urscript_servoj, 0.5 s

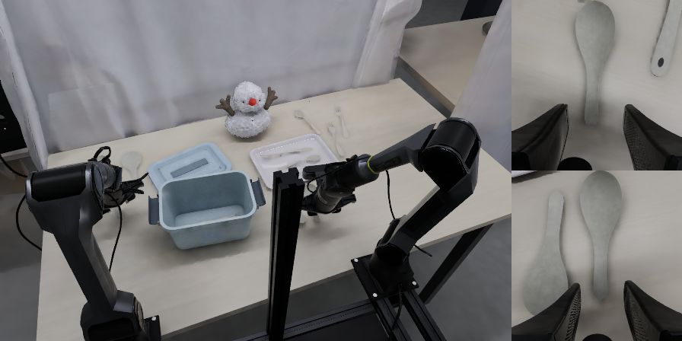R joints 37 81 -22 -36 27 78, 206 -219 48, 35 -7 -94, -16 -99 2, 37. L joints -3 105 -53 23 19 -42, 389 314 53, 41 12 -90, 32 -95 2, 48. Camera -323 118 838, 66 -20 -72, -29 -96 0
servoj([0.6476, 1.4080, -0.3926, -0.6354, 0.4654, 1.3602]) # right
rq_move(161) # right
servoj([-0.0513, 1.8372, -0.9222, 0.4097, 0.3398, -0.7263]) # left
rq_move(133) # left

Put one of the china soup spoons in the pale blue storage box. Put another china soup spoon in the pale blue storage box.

servoj([0.6244, 1.5962, -0.3489, -1.0950, 0.2953, 1.8442]) # right
rq_move(163) # right
servoj([-0.0432, 1.9788, -0.9300, 0.6585, 0.2217, -0.9924]) # left
rq_move(132) # left
